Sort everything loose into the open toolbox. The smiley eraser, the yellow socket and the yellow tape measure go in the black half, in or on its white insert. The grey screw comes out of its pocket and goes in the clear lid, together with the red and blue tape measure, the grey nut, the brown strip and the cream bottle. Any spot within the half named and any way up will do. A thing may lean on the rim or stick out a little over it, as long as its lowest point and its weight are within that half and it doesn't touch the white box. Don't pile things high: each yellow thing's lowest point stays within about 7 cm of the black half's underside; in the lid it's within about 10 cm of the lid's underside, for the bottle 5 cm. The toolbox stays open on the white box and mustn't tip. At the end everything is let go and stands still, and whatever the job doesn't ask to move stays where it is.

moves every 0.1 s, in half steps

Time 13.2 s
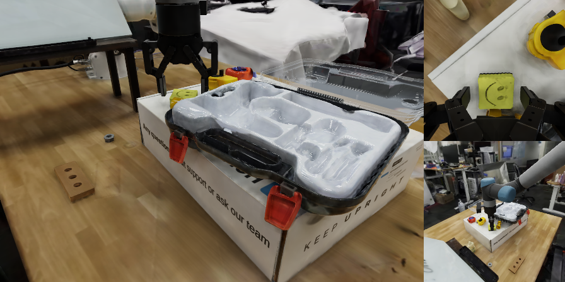C530 R482552383500600499600500496070

R502510498
R502504498
R502502500500500500460
R502500502500500500460
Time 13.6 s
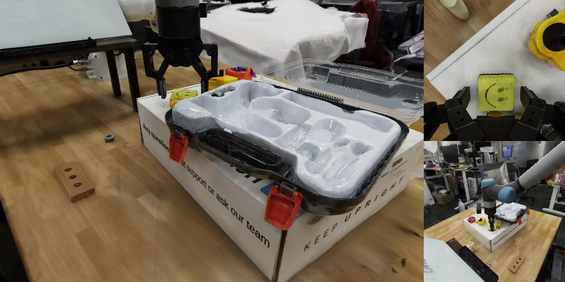C530 R482553383500600499600500496070

R502498502500500500460
R502496502
R502492502502500500460
R502490502502500500460
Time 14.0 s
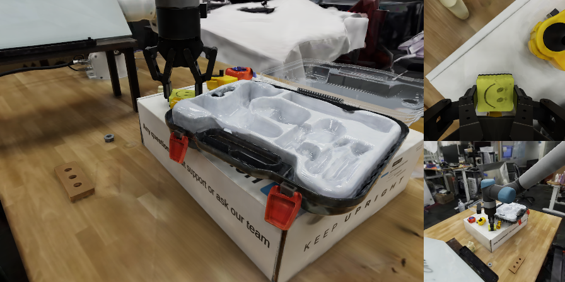C530 R482553383500600499600500496046

R502476502502500500460
R504460500500500500460
R520434485
R537412471
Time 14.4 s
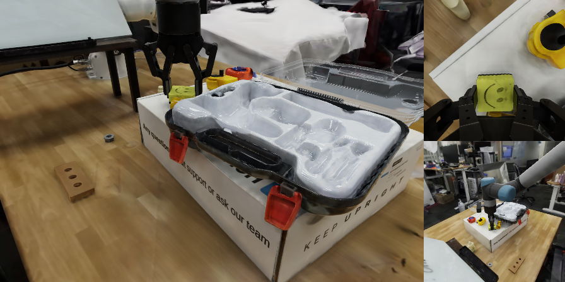C530 R482550382500600499600500496046

R551408457
R560410448
R553426455502502500490
R544442462
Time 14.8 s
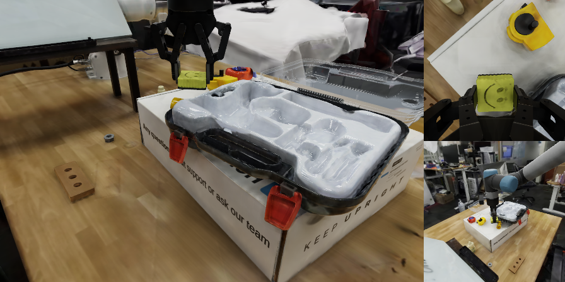C530 R488541377499600499600501496046

R529460476
R518472486
R511480495
R508484497
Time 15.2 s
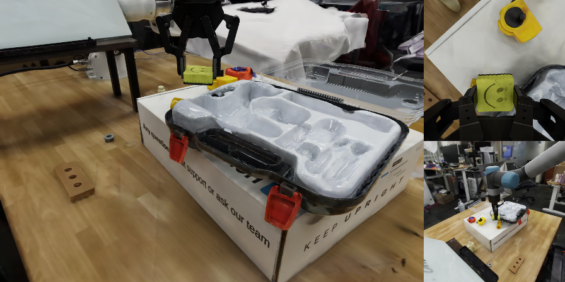C530 R491538375499600499600501496046

R506484499
R504486501
R502490502
R500494502
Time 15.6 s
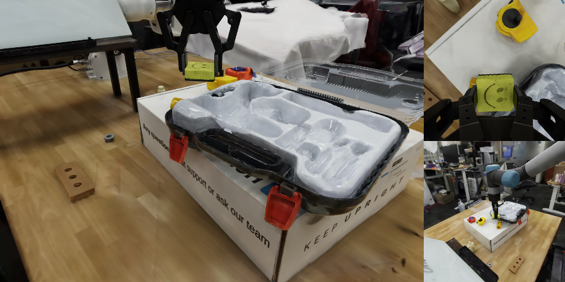C530 R491537374499600500600501496046

hold
hold
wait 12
R542500466
R633496388500502500490
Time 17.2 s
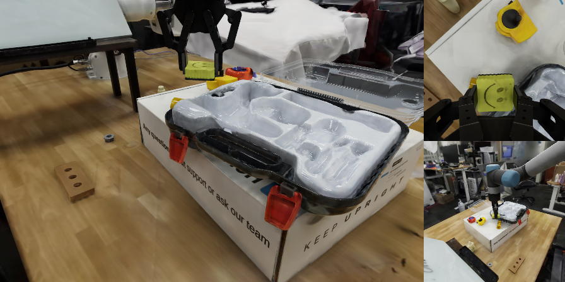C530 R491536375500600500600500496046

R713492302
R695492316
R649492354
R624492363
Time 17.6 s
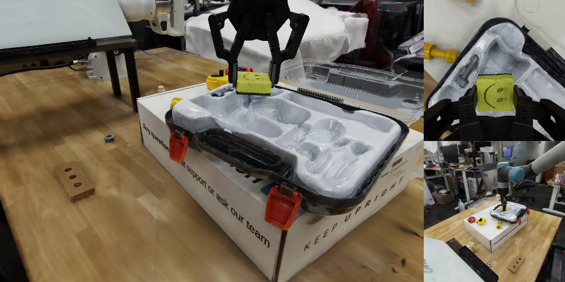C530 R514536354499600500600501495046

R581494407
R556494434
R533494460
R519496477
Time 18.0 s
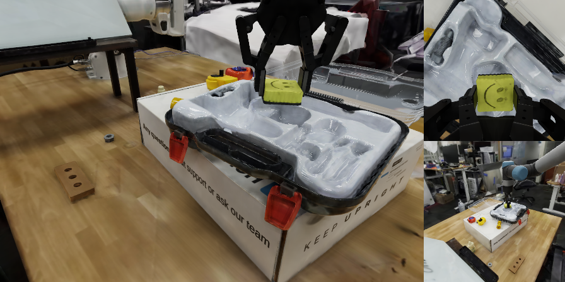C530 R521536346499600500600501495046

R513496488
R507496493
R504498498
hold
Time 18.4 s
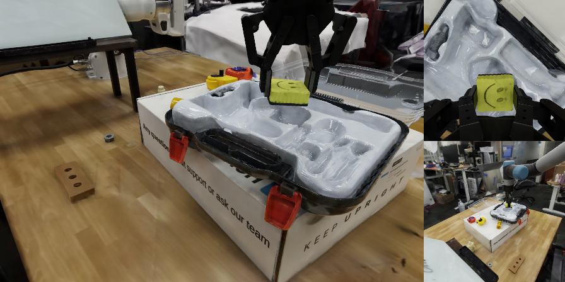C530 R523535344500600500600500495046

hold
R496500502
R496500502
R496500502
R496500502
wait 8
R502504500
R504510498
R504516498
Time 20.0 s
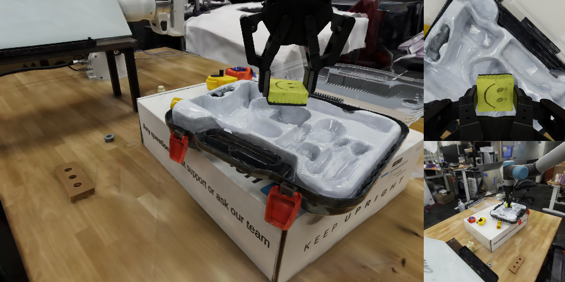C530 R522535344500600500600500495046

R502520498
R502520498
R502518498
R502514498500502500518
